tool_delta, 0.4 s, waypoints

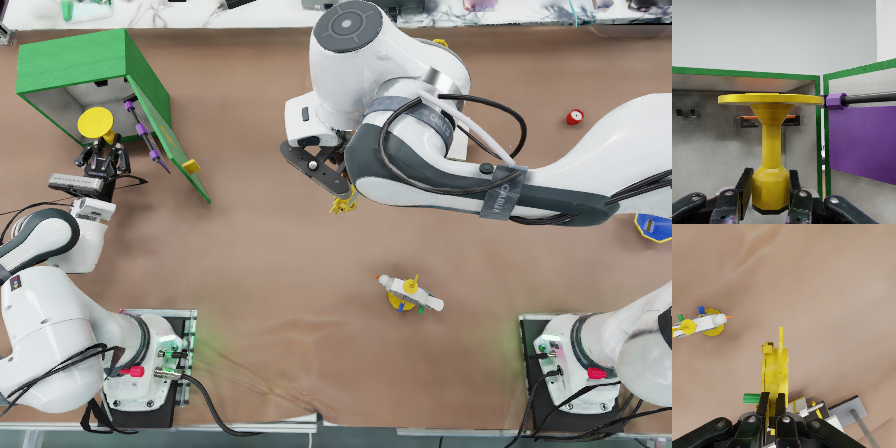R 10 662 319, 2 100 1, -79 1 62, 6. L -601 898 541, 14 -12 98, 99 2 -14, 31. Camera 1051, -2 95 32, 100 2 0

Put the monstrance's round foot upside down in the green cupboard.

R500500500500500500494 L477503512497499498469
